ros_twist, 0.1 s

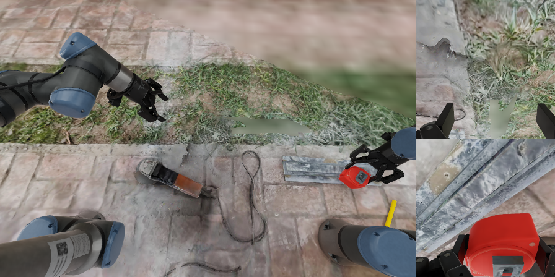R 228 -536 97, -35 36 -87, -71 -70 0, 72. L 430 184 196, 0 -50 -87, 100 1 0, 87. Camera 72 11 744, 41 2 -91, 3 -100 -1

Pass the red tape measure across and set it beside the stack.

right_twist: {linear: {x: -0.143, y: -0.187, z: -0.039}, angular: {x: 0.00, y: 0.02, z: 0.38}}
right_gripper: {position: 0.031}
left_twist: {linear: {x: 0.000, y: 0.000, z: 0.000}, angular: {x: 0.00, y: 0.00, z: 0.00}}
left_gripper: {position: 0.088}
